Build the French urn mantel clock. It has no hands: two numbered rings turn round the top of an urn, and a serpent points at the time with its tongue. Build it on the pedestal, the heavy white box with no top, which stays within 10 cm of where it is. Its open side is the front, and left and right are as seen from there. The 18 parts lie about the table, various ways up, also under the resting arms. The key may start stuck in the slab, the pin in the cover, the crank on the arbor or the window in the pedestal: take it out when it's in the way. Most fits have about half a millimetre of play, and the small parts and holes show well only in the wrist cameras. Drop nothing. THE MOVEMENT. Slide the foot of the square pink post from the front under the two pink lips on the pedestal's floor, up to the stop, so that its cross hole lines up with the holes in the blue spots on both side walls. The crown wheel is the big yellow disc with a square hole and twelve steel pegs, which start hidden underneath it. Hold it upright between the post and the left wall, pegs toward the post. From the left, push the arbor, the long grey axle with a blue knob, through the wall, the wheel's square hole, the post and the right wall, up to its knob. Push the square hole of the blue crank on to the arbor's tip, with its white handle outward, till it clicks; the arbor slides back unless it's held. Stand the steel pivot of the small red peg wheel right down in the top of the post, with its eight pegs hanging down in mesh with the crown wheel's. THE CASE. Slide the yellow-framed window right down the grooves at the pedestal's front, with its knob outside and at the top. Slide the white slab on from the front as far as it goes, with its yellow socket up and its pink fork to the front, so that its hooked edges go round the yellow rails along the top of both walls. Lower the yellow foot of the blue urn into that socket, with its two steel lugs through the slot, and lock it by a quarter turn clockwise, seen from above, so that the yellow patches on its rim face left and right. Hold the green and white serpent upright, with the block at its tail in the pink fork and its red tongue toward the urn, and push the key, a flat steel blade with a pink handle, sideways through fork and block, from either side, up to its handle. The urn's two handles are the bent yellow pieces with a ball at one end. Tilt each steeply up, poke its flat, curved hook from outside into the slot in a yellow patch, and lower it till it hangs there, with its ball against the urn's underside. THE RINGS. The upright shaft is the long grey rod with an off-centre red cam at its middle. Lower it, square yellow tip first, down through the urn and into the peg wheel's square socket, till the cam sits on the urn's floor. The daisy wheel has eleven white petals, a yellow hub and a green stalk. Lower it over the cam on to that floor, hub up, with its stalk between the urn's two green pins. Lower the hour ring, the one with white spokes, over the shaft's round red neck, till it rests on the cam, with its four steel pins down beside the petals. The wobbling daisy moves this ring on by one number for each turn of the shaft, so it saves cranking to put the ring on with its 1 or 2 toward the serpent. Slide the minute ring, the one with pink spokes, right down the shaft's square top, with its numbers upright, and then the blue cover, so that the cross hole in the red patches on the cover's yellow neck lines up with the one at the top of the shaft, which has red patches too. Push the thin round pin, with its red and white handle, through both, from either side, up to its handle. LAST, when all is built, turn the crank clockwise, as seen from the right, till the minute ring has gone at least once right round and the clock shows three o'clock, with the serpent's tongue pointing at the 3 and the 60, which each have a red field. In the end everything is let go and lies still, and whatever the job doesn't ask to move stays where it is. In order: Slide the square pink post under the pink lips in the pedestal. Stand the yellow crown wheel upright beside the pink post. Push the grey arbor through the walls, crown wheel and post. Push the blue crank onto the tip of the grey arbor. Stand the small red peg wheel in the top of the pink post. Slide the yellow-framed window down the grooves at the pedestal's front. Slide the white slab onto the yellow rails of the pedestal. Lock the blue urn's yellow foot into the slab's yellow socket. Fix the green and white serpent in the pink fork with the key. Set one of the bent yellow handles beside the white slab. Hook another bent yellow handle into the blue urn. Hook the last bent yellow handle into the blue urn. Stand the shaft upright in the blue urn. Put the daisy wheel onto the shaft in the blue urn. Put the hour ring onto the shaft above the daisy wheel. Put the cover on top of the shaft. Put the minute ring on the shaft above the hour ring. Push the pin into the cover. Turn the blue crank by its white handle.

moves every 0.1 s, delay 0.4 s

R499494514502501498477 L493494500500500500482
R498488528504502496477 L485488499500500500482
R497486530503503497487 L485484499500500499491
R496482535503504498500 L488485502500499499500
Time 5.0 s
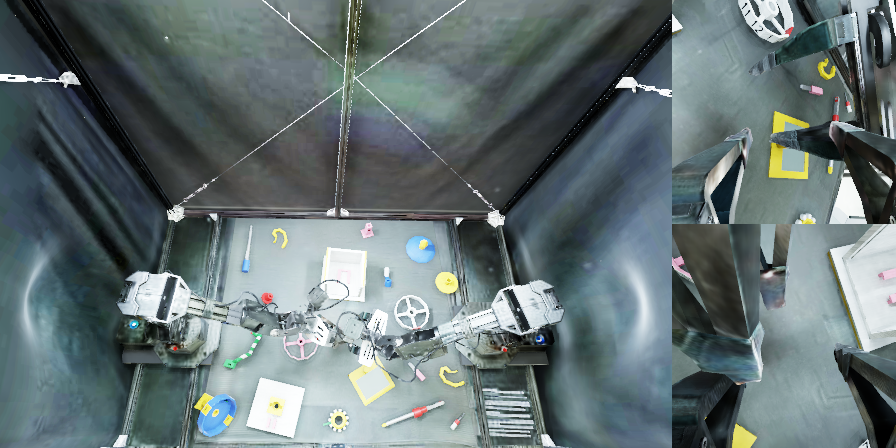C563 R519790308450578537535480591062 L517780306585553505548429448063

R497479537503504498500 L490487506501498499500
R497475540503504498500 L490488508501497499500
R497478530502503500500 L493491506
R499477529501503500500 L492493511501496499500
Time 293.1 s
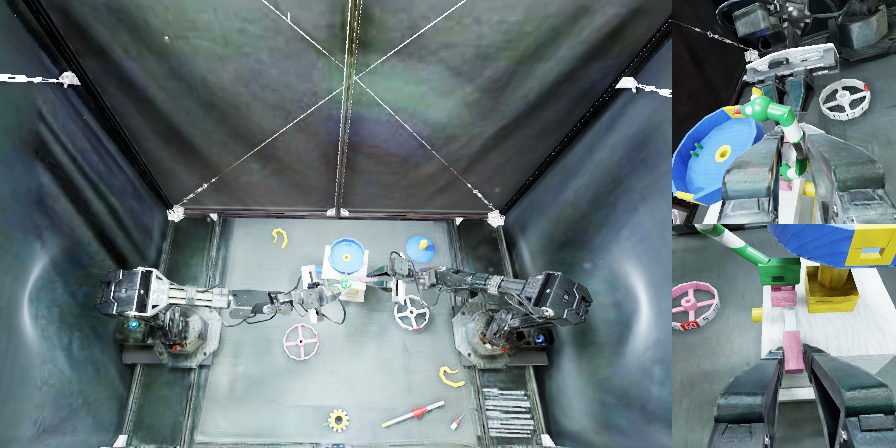C563 R529779343410543511512499599013 L516754332592524530520537409010

L500497501
L501497500
L500497499
L500497500
L500498499
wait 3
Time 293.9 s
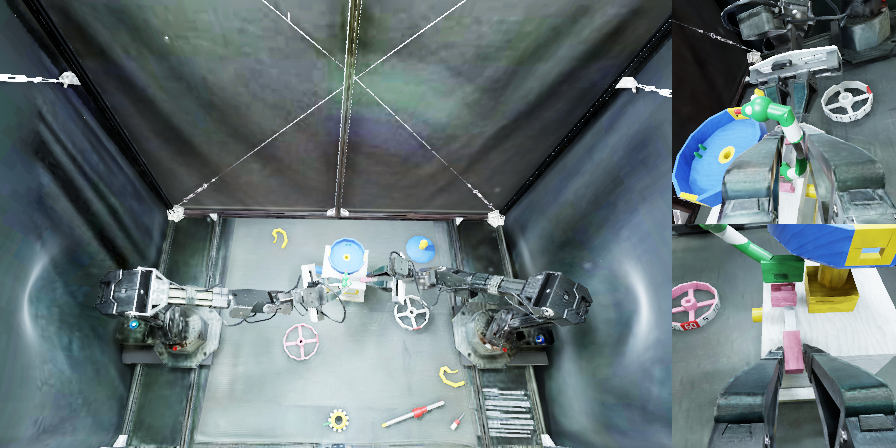C563 R529779343410543511512499599013 L516753333593523530520537409010

hold
L500503501
L500504501500499501490
L500509504
L500511503501498502490
L500509502
L500510501
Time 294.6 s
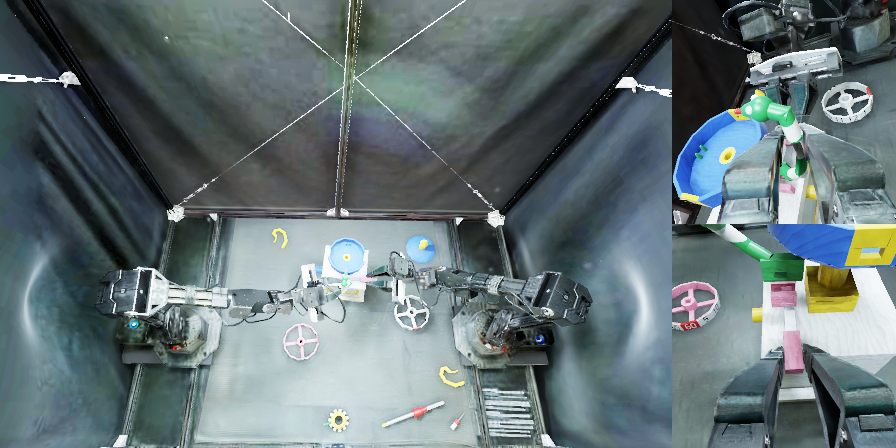C563 R529779343410543511512499599013 L516753333593523530521537409010

L500509499
L500508499
L500508498
L500507498
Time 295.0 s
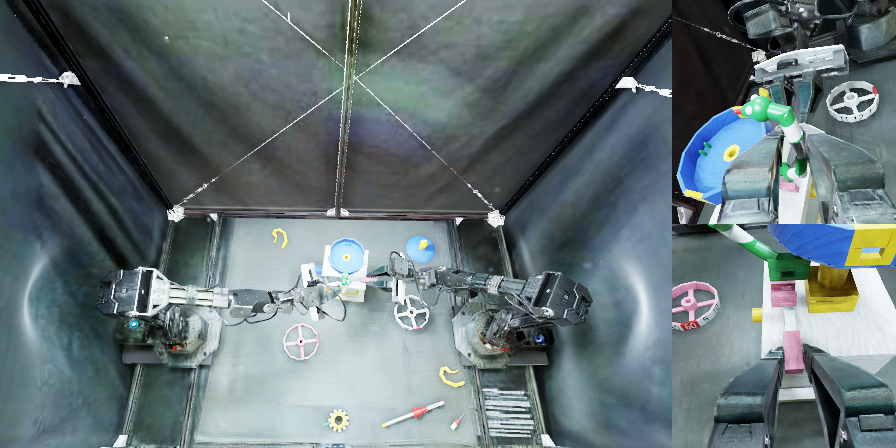C563 R529779343410543511512499599013 L516753334592522533523538410010

L500507498
L500505499
L500503499
L500503499
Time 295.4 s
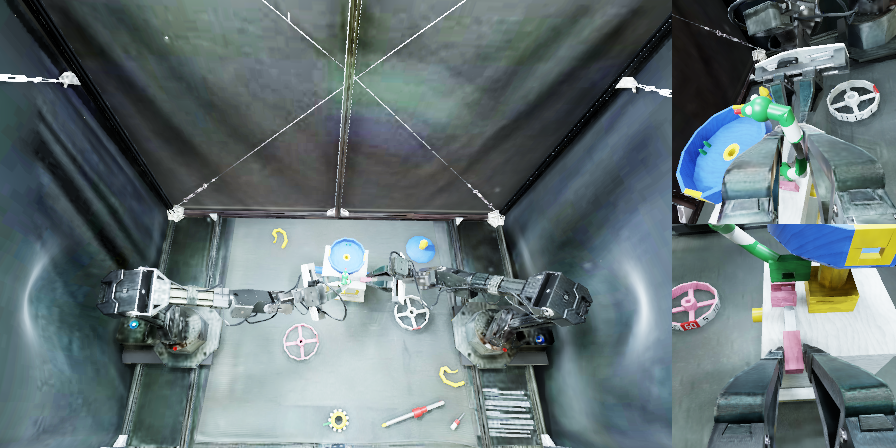C563 R529779343410543511512499599013 L516754334592523533523538410010

L500503499
L499502500
hold
hold
hold
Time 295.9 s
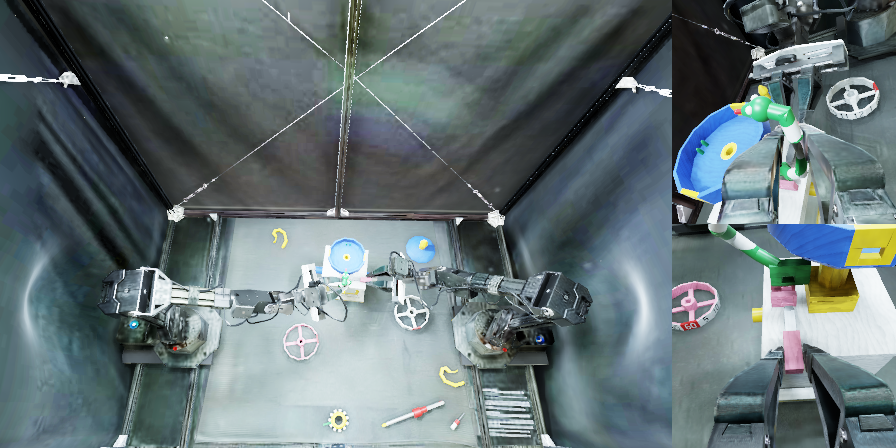C563 R529779343410543511512499599013 L516755334592523533522538410010

hold
hold
hold
hold
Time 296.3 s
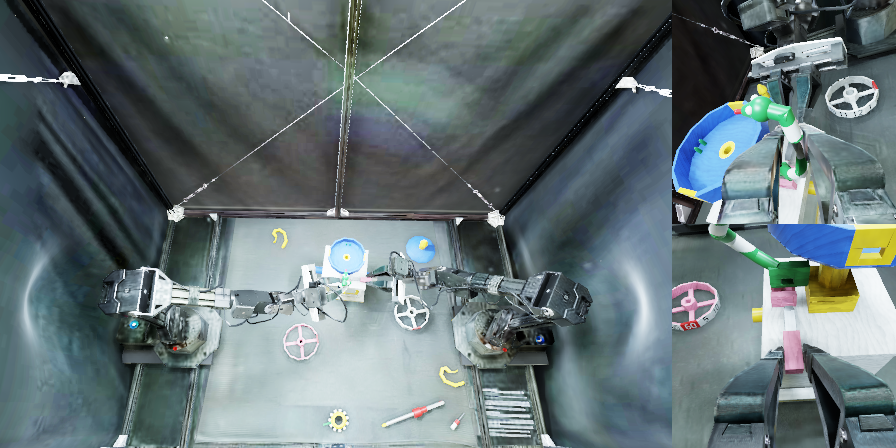C563 R529779343410543511512499599013 L516755334591524533522538410010

hold
hold
hold
L500499500
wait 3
L500502499
L500502499
L500503500
L500504500
L501504500
L501505500
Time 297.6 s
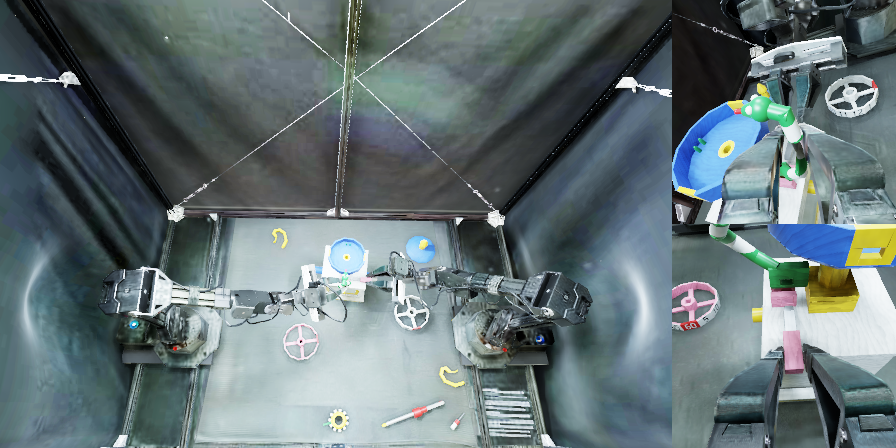C563 R529779343410543511512499599013 L516755334592524533522538410010

L501506500
L501506500
L500507500
L500506500
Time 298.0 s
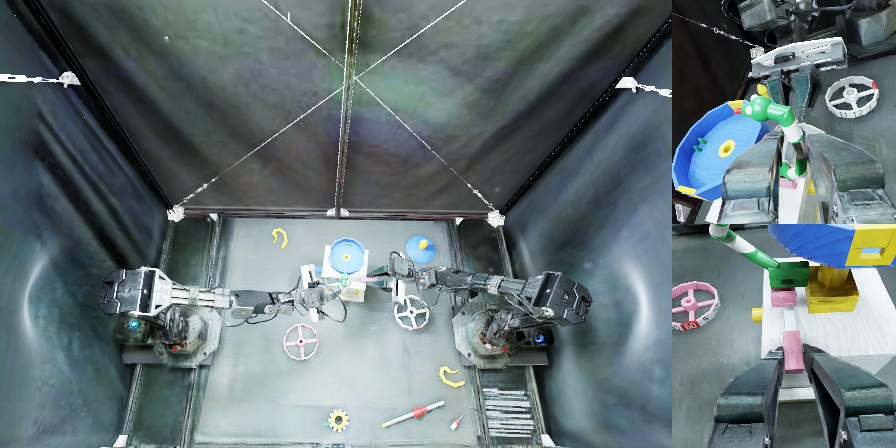C563 R529778343410543511512499599013 L516755334592523533522538410010

L501504500
L501505501
L501505500
L501503500
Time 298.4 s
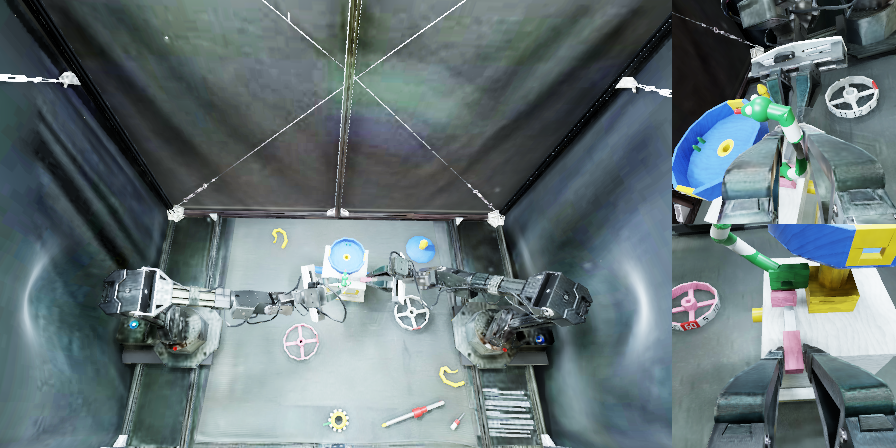C563 R529778343410543511512499599013 L516756334592523533522538410010

L500502501
hold
hold
hold
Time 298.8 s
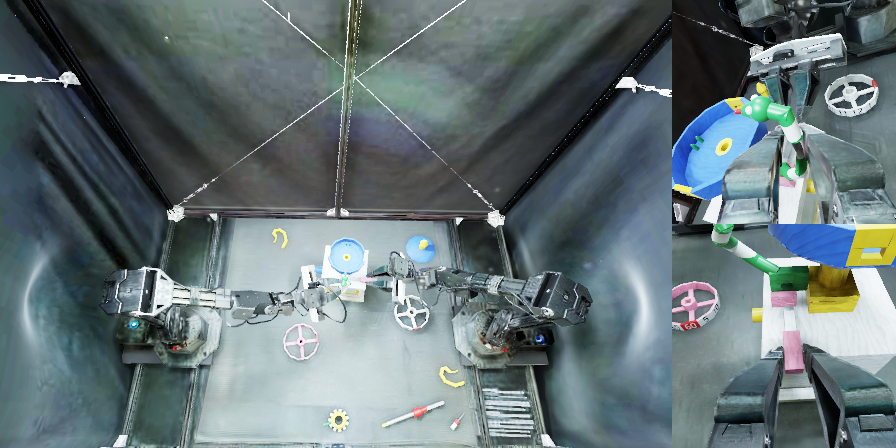C563 R529778343410543511512499599013 L516757334592523533522538410010

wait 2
L501501500
L500503500
L500504500
L500504500
L500506500
L500505500
L500504499
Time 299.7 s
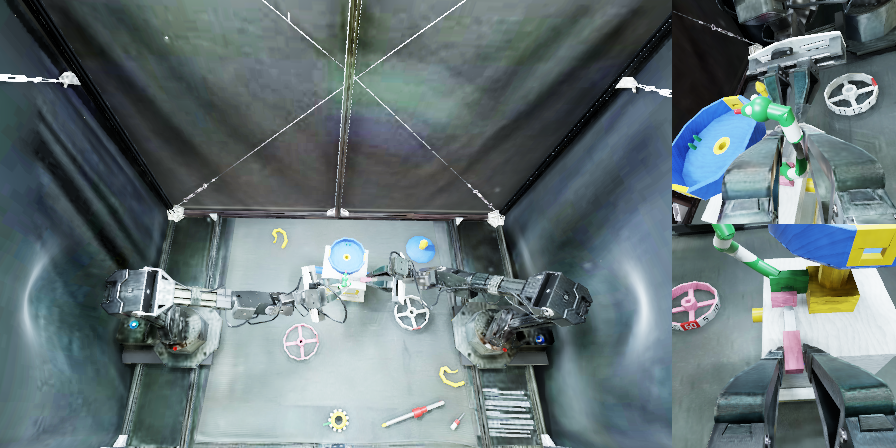C563 R529778343410543511512499599013 L516757334592524533522538410010

L499504499
L499503500
L500503500
hold
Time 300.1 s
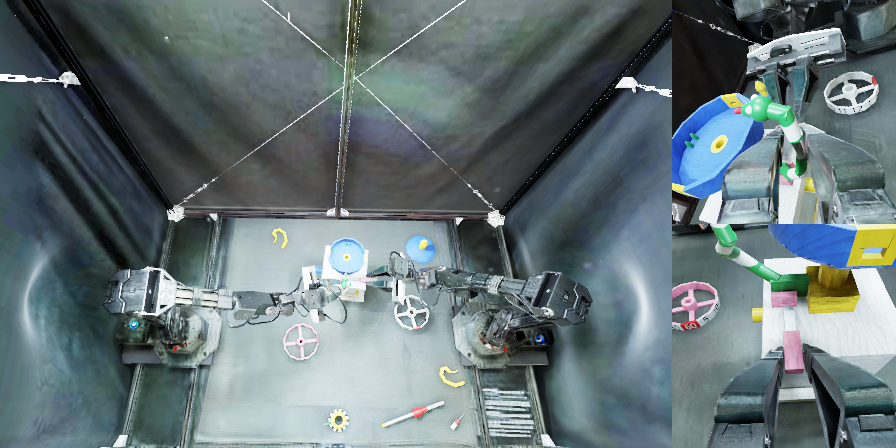C563 R529778343410543511512499599013 L516759334592524533522538410010

hold
hold
hold
hold
